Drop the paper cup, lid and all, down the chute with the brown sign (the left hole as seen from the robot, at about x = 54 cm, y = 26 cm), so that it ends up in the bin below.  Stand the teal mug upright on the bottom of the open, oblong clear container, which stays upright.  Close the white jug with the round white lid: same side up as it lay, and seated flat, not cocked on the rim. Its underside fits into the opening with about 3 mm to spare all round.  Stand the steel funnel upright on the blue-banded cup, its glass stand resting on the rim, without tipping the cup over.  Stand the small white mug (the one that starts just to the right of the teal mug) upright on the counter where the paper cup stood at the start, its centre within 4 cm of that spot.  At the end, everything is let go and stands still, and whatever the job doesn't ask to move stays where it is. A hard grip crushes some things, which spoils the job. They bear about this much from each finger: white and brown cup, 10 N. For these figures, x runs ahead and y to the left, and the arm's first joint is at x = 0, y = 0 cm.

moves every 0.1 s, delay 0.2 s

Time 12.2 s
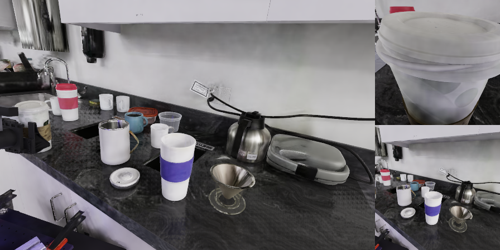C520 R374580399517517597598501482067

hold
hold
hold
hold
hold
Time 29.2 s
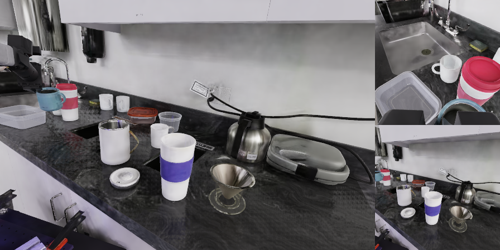C520 R340545445460542582589498545008

R463468503510497504492
R463467506510498504492
R458466507511498505492
R465466504510498505492
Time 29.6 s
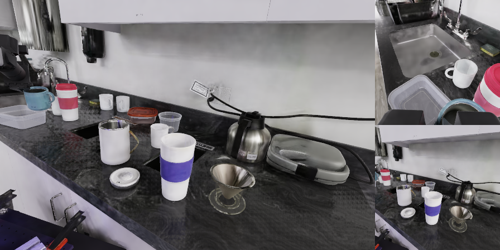C520 R330545444456540581588498548008

R463465504510498505492
R462464506510498505492
R462464506510498505492
R461474504507498504492
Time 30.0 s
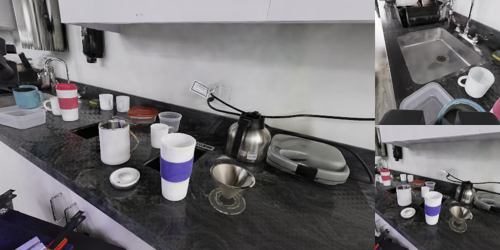C520 R318544445453537580586497552008

R462484504504498503492
R472498507500499501492
R482509509498500499492
R491502508499501500492
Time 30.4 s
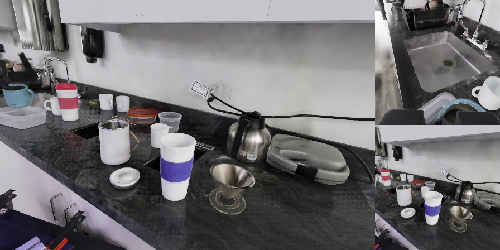C520 R305546446450537578584497555008

R494501509499501500492
R494498509500501500492
R493495511501501501492
R493495510501501501492
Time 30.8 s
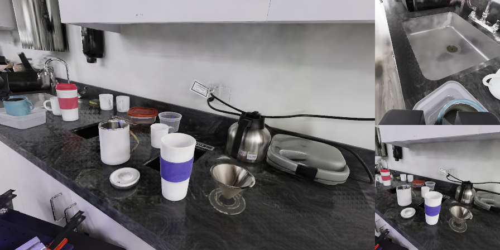C520 R303559447453549573583497555008

R495494508502501502492
R496490506504501503492
R497486504504501503492
R497490504504501503492
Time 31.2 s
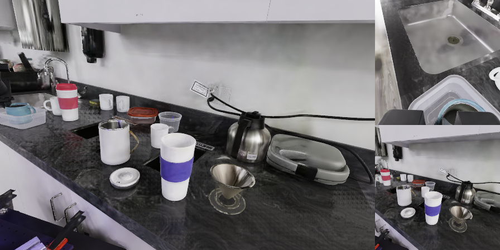C520 R302566449455554571583498555008

R498494503503500502492
R498497502502500502492
R499499501
R499502501
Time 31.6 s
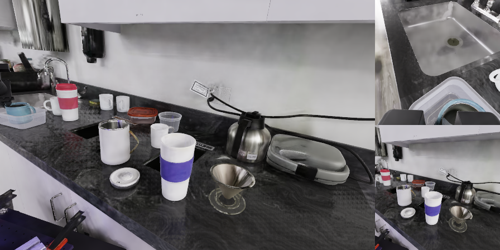C520 R301566449454553571583498555008

R500503499
R502503497
R502503497
R502503497
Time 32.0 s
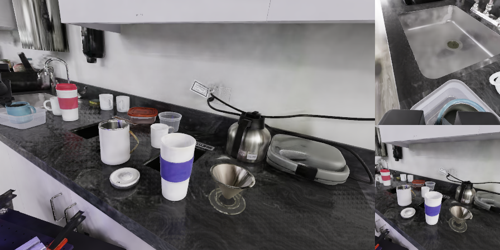C520 R301566450453550573584498555008

R502503497
R502503497
R501503497
R501503497
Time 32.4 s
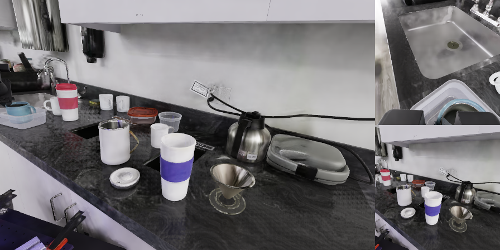C520 R301566450453550573584498555008

R501503498
R501503498
R500503499
R500502499
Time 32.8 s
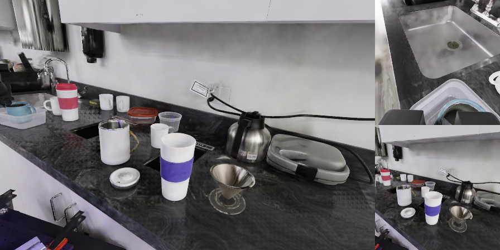C520 R301566450453550573584498555008

R500502499
R500502499
R500502500
R500502500
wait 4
R500501500499501499518
R500501500500500499518
R499501502501500500517
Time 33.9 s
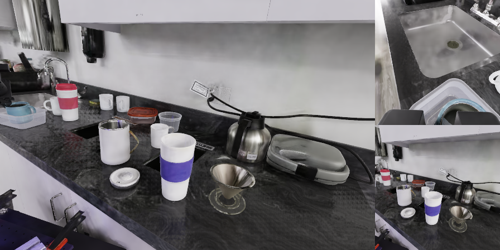C520 R301566449454551572583498555008

R498499504
R498499504
R498500503
R498490502504500502500
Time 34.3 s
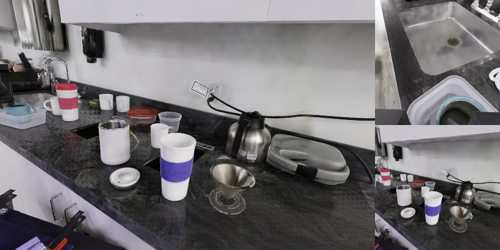C520 R302567449454552572584498555027

R499480501506500504500
R500465499510500506500
R501447496513500508500
R502447494511500507500
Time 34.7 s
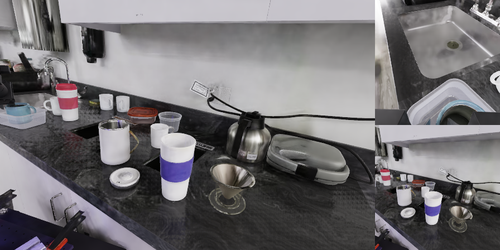C520 R301567451453548574584498555027

R502450494508500505500
R502456495507500504500
R502463496506500504500
R501466496505500503500
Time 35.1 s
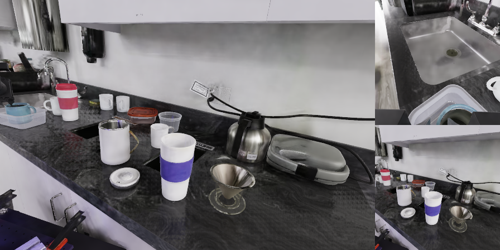C520 R301563451451542576584498555027

R501465495505500503500
R501466496505500503500
R501473497504500502500
R500488498
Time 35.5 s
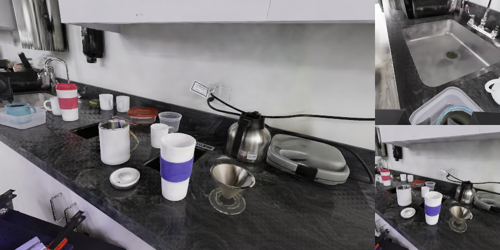C520 R301559450451540577584498555027

R499502500
R499509500
R498509500
R499509500
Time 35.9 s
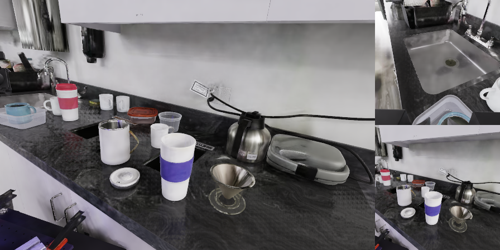C520 R301552449450536579584497554027

R498509500
R499509500
R499508501
R499508501
R499507501
R499507501
R499506502
R499505501
R500502501
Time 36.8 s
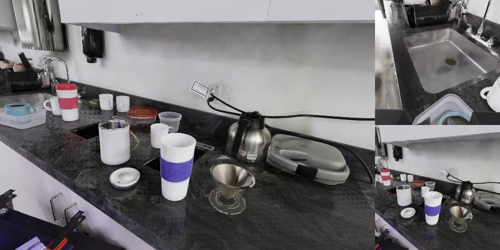C520 R301553449450537578584497554027

hold
R500497500
R500497500
R515497499499503501500
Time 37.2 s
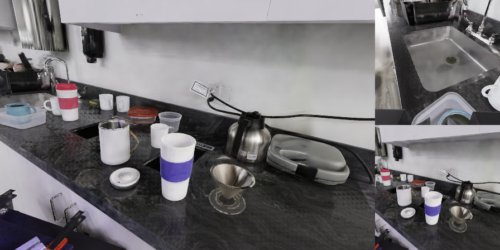C520 R301555450450538578584497554027

R530497497499507501500
R533497496499507500500
R541484496500509502500
R549471497502511503500
R555466495503512504500
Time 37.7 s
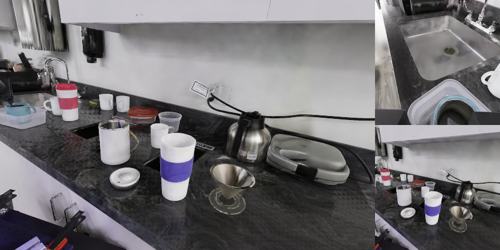C520 R305562447454544577585497552027

R546468498504511503500
R546474498503511503500
R546481495501511502500
R549485491500511502500
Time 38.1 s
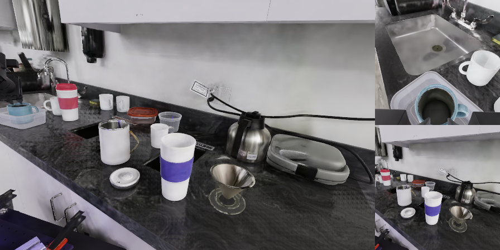C520 R318559446461544581590498544027

R542482494501509502500
R543480494502510503504
R545480492502510503500
R550482491501511502500
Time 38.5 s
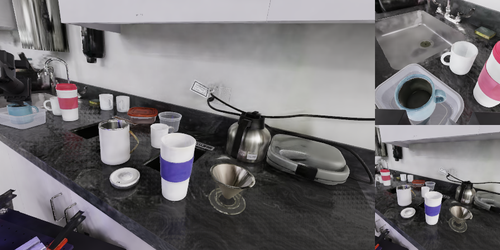C520 R330559445469547583593498536027

R542481494502509502500
R542481493502509502500
R544484490501510502500
R550486489500511502500
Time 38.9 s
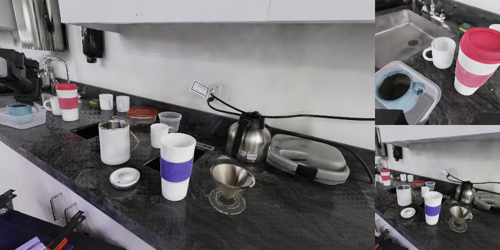C520 R343558443477547585596499527030

R542486491500509502500
R542486491500509501500
R543488489500509501500
R549489487500510501500
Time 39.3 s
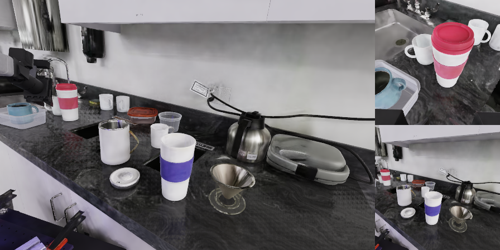C520 R356557442485549586598499518030

R542488489501509501500
R541487489501509501500
R542488488500509501500
R548489487499510501500
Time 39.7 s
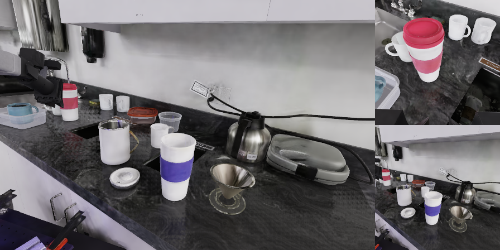C520 R367557440492551586599499510030

R540488489500509501500
R539488489501508501500
R541489487501508501500
R546490485500509501500
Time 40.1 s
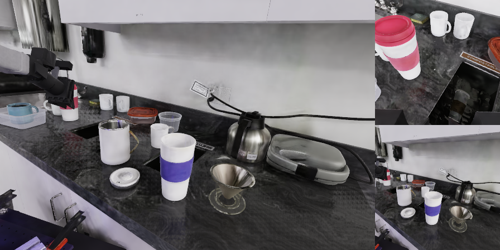C520 R380557439500553585600498501030

R538490487500508501500
R536490488500507501500
R538490487500507501500
R544488487501508501500
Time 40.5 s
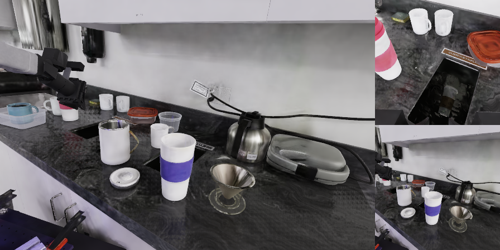C520 R393557437508555583600498491030

R537486489502507500500
R536485489502507500500
R537485488501507500500
R542484488501508500500
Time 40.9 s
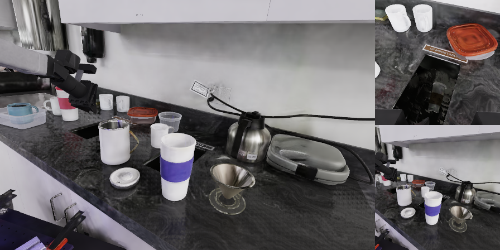C520 R406559434517558580598498481030

R537481492503506499500
R537478495504506499500
R538479495503506498500
R544482494502508498500
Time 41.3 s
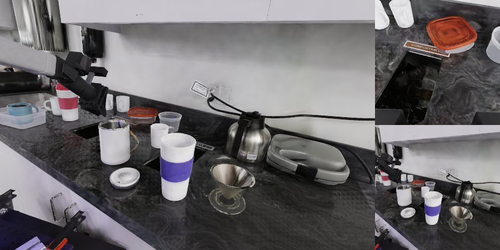C520 R418560431524561576596497472030

R537486495502506499500
R537491496500506499500
R539495495499507499500
R546495495499508499500
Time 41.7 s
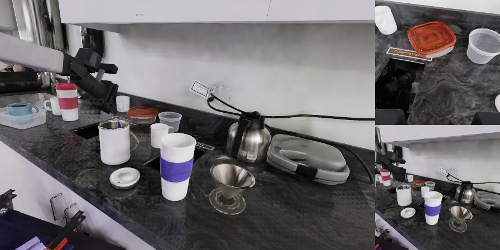C520 R429557429530560574593497464030

R538494495500506499500
R538493495500507498500
R539493494499507498500
R544493494499509498500
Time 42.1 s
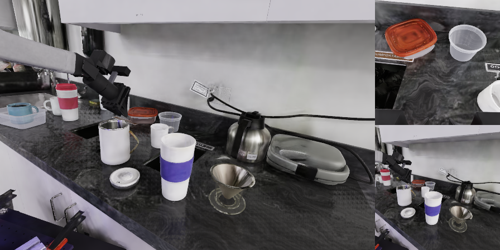C520 R441558427536562569590496456030

R540493493499508498500
R536494493500508498500
R531493495500506497500
R529493495500506498500
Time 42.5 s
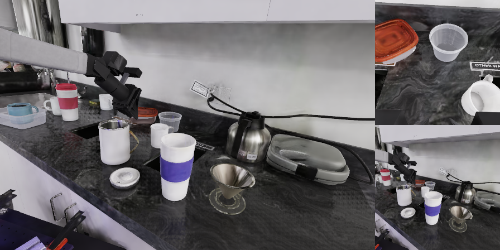C520 R452558426542564564586495449030

R527494494500506498500
R524494495500505498500
R520493495500504498500
R518493496500504498500
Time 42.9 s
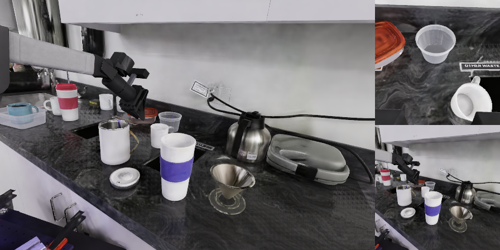C520 R458559425546564561583494444030

R517493496500504498500
R518493496501504498500
R518494496501504498500
R516494496501503499500
